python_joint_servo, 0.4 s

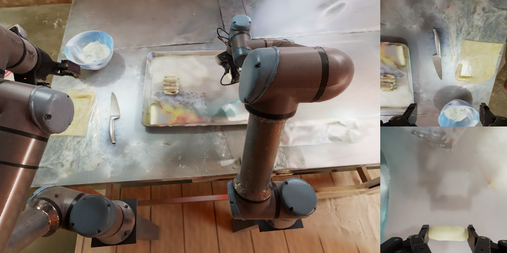R joints 85 -63 100 -126 -90 65, 613 -224 48, 0 -1 -100, 93 36 0, 58. L joints 72 -126 113 -102 -81 -14, 373 371 405, 46 2 -89, 1 100 3, 87. Camera -108 19 927, 47 -3 -88, -8 -100 -1
right.servo_j([1.490, -1.107, 1.744, -2.203, -1.565, 1.136])
right.gripper.move(0.058)
left.servo_j([1.252, -2.196, 1.967, -1.777, -1.408, -0.252])
left.gripper.move(0.087)

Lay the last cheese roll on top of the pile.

right.servo_j([1.667, -1.107, 1.542, -2.000, -1.564, 0.918])
right.gripper.move(0.018)
